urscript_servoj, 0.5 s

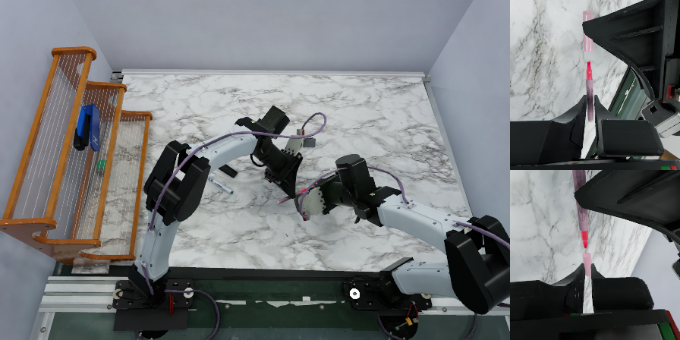R joints 28 72 29 -4 -13 -89, 288 -144 62, 47 52 -72, 67 32 67, 11. L joints -40 122 93 -44 44 2, 258 -59 71, -28 -67 -69, -64 -41 65, 11. Camera -165 39 951, 49 0 -87, 0 -100 0
servoj([0.4889, 1.2574, 0.5100, -0.0632, -0.2254, -1.5450]) # right
rq_move(221) # right
servoj([-0.6992, 2.1338, 1.6268, -0.7662, 0.7722, 0.0382]) # left
rq_move(223) # left

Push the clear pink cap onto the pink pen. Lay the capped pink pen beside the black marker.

servoj([0.5950, 1.2609, 0.5126, -0.0531, -0.1570, -1.4665]) # right
rq_move(255) # right
servoj([-0.6992, 2.1339, 1.6268, -0.7688, 0.7738, 0.0389]) # left
rq_move(255) # left
